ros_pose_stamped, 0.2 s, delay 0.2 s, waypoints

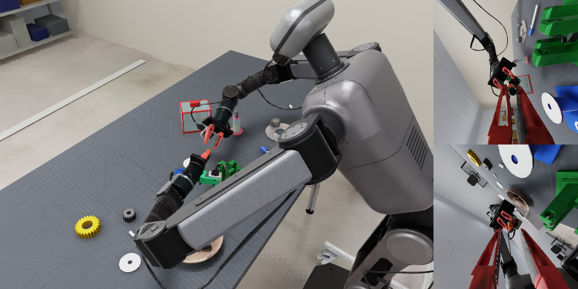R 387 29 161, -23 93 -29, -68 -36 -63, 32. L 366 87 151, 11 -99 -6, 14 7 -99, 11. Camera -140 808 906, 42 -66 -63, -84 -54 0
right_pose: {position: {x: 0.3868, y: 0.0286, z: 0.1608}, orientation: {x: -0.766, y: 0.240, z: 0.308, w: 0.510}}
right_gripper: {position: 0.0316}
left_pose: {position: {x: 0.3663, y: 0.0873, z: 0.1510}, orientation: {x: 0.015, y: 0.727, z: -0.680, w: 0.089}}
left_gripper: {position: 0.0105}

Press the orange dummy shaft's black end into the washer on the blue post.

right_pose: {position: {x: 0.3768, y: 0.0583, z: 0.1525}, orientation: {x: -0.765, y: 0.242, z: 0.310, w: 0.509}}
right_gripper: {position: 0.0329}
left_pose: {position: {x: 0.3666, y: 0.0872, z: 0.1505}, orientation: {x: 0.015, y: 0.728, z: -0.680, w: 0.088}}
left_gripper: {position: 0.0000}
